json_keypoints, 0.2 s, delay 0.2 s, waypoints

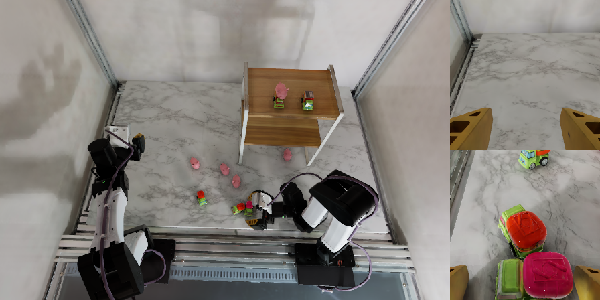R 150 -54 12, 9 88 -47, 99 -11 -2, 80. L 336 369 212, 93 -2 -36, -2 -100 0, 49. Camera -127 47 978, 48 0 -88, 3 -100 2
{"right": {"points": [140.2, -159.1, 68.7, 100.8, -48.3, 13.4, 200.2, -58.9, 11.6]}, "left": {"points": [223.9, 371.4, 254.9, 335.0, 333.9, 211.9, 336.6, 403.3, 211.7]}}

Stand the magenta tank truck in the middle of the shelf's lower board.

{"right": {"points": [142.6, -159.5, 67.9, 127.0, -50.2, 12.1, 186.5, -58.1, 12.2]}, "left": {"points": [224.2, 371.2, 255.4, 334.7, 332.9, 211.0, 336.9, 403.3, 211.5]}}
